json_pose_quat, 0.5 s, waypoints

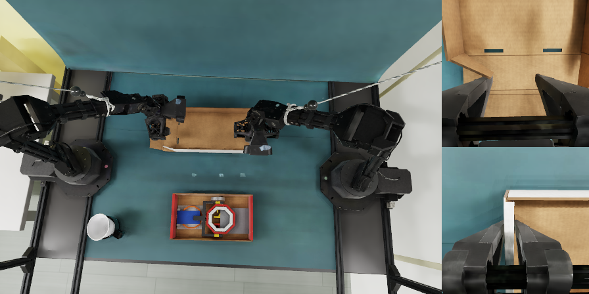R 127 -131 23, -21 -1 -98, -3 100 -1, 8. L 168 178 42, 0 -27 -96, -100 -4 1, 50. Camera -151 -23 1026, 24 1 -97, 5 -100 0
{"right": {"position": [0.127, -0.131, 0.023], "rotation": [0.107, 0.014, -0.994, 0.005], "gripper": 0.008}, "left": {"position": [0.168, 0.178, 0.042], "rotation": [0.097, 0.713, -0.687, 0.096], "gripper": 0.050}}

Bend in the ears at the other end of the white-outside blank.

{"right": {"position": [0.130, -0.134, 0.021], "rotation": [0.108, 0.013, -0.994, 0.007], "gripper": 0.000}, "left": {"position": [0.098, 0.189, 0.067], "rotation": [0.096, 0.710, -0.691, 0.095]}}
